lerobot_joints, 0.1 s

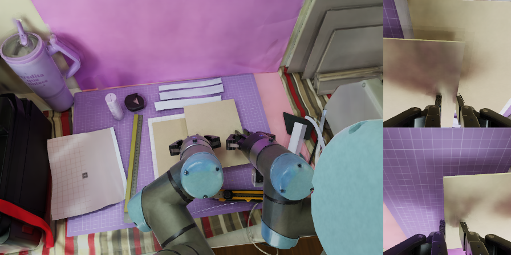R joints 85 -67 149 -214 -82 -3, 483 -178 51, 66 8 -74, -5 100 7, 22. L joints 27 -67 128 -172 -58 -62, 481 -39 48, 60 -1 -80, -7 100 -7, 22. Camera 149 2 779, 45 -5 -89, -10 -100 0
{"right_j1.pos": 84.9, "right_j2.pos": -66.6, "right_j3.pos": 148.9, "right_j4.pos": -214.4, "right_j5.pos": -82.2, "right_j6.pos": -2.7, "right_grip.pos": 25, "left_j1.pos": 26.5, "left_j2.pos": -66.8, "left_j3.pos": 128.4, "left_j4.pos": -171.9, "left_j5.pos": -57.7, "left_j6.pos": -62.1, "left_grip.pos": 26}

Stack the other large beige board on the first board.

{"right_j1.pos": 87.1, "right_j2.pos": -66.5, "right_j3.pos": 148.8, "right_j4.pos": -214.6, "right_j5.pos": -82.6, "right_j6.pos": -1.5, "right_grip.pos": 25, "left_j1.pos": 26.7, "left_j2.pos": -68.0, "left_j3.pos": 130.4, "left_j4.pos": -173.5, "left_j5.pos": -58.0, "left_j6.pos": -61.8, "left_grip.pos": 26}
